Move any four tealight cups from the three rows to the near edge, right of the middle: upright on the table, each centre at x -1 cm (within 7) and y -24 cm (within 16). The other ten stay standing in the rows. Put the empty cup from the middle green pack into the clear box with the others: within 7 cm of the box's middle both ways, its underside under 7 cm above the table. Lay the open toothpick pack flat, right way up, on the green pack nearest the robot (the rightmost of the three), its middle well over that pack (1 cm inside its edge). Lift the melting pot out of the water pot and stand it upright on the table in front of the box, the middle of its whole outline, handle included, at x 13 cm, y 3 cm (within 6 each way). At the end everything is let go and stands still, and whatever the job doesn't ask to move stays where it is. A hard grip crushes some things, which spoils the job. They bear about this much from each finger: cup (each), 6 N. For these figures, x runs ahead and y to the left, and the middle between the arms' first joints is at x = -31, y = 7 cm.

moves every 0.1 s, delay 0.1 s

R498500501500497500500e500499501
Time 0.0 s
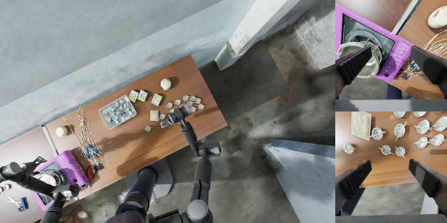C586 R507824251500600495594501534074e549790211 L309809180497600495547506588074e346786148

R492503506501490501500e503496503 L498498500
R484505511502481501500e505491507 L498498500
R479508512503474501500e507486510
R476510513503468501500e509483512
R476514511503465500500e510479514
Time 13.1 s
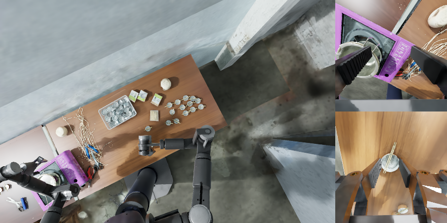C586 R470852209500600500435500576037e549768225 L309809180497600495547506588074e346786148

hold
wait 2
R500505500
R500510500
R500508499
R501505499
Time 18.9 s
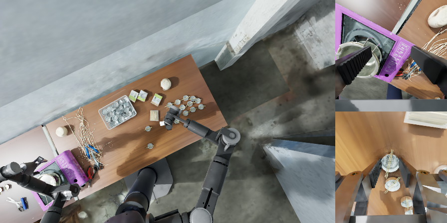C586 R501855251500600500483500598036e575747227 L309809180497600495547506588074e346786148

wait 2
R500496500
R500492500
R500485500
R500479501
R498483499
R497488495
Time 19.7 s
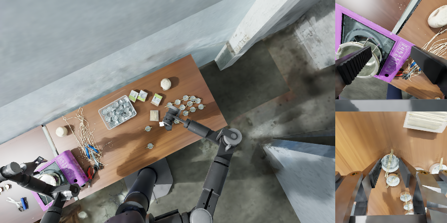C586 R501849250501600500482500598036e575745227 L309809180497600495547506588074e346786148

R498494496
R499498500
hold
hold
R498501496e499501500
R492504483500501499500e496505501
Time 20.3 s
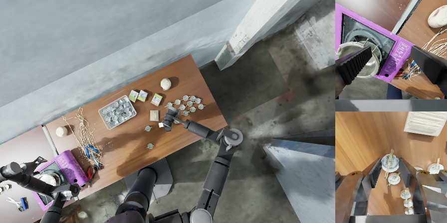C586 R500847249500600500482500598036e575744227 L309809180497600495547506588074e346786148

R485508467500502499500e491511501
R479510455499502499500e487516501
R477509448499502500500e485518501
R476508447500502501500e485519500
R480506451500502501500e485518500
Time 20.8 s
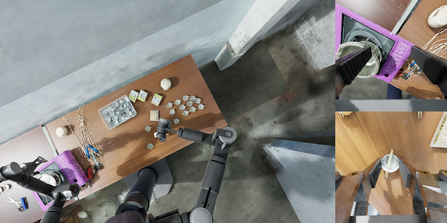C586 R493851229502600500489500599036e571750227 L309809180497600495547506588074e346786148

R484503460500502501500e488514499
R490502475e493509499
R496501490e498503499
R499500498
hold
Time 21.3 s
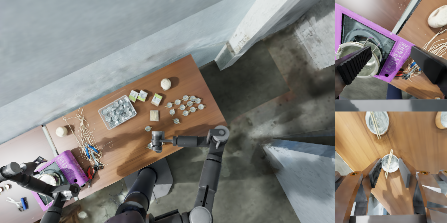C586 R487852216501600500491500600036e566755227 L309809180497600495547506588074e346786148

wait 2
R500505500
R500510500
R500508499
R500505498
R500504499e500492503
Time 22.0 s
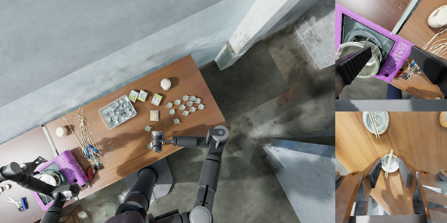C586 R487854216501600500492500600036e566756227 L309809180497600495547506588074e346786148

R500502500499500501513e500491503
R501500502500500500512
R501500501500500500509
hold
hold
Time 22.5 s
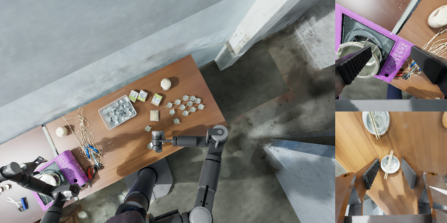C586 R487855215500600500491500600046e565755228 L309809180497600495547506588074e346786148

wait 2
R500496500
R500492500
R500485500
R500480501
R501483505e500481506
R503488507e502481505
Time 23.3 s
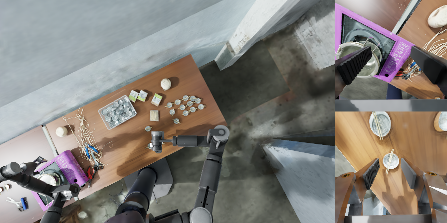C586 R487849215500600500490500600046e566752229 L309809180497600495547506588074e346786148

R504494506
R501498503
hold
hold
R505501512500507500500e506501498
R520503540500525500500e522502491
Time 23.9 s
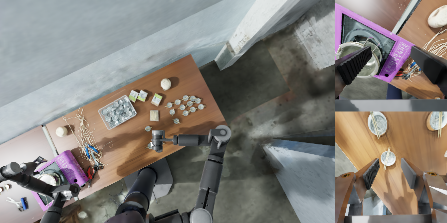C586 R488847217500600500491500600046e566747230 L309809180497600495547506588074e346786148

R541505570500543500500e538502484
R563505582500550499500e546500479
R571502574500547499500e542498478
R554500548500531500500e529497484
R525500519500513500500e513498493
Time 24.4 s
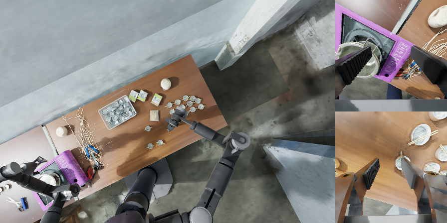C586 R512848252501600500561499579046e584747222 L309809180497600495547506588074e346786148

R506500504500503500500
hold
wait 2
R499506500
R498512500
R499509499
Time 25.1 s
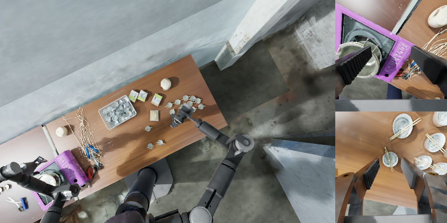C586 R516849255500600500567500574046e587747220 L309809180497600495547506588074e346786148

R500509499
R500511499
R500509498
R501506499
R501506500
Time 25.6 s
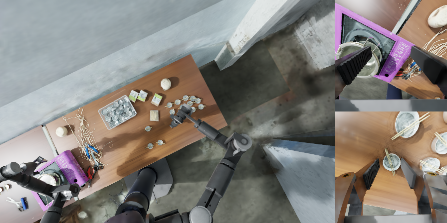C586 R515854255500600500567500574046e586749220 L309809180497600495547506588074e346786148

R500504500500500500489
R500501499500500500489
R500500499500500500492
hold
hold
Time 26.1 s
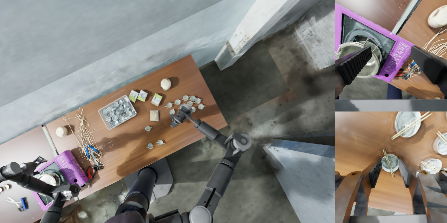C586 R516855255500600500567500574036e586750220 L309809180497600495547506588074e346786148

hold
R500496500
R500492500
R500485501
R500479501
R498482498
R497488495
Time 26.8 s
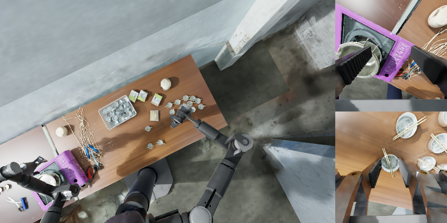C586 R515849254500600500566500575037e587748220 L309809180497600495547506588074e346786148

R498494497
R499498500
hold
hold
R498501497e499500501
R493504487500502499500e497502501
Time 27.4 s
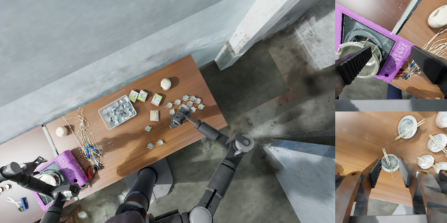C586 R514847253500600500566500575037e587747221 L309809180497600495547506588074e346786148

R487507474500504499500e495504502
R482508463500504500500e493504503
R480509456500504500500e492505503
R481508455500504500500e491506504
R484506456499504500500e492505503
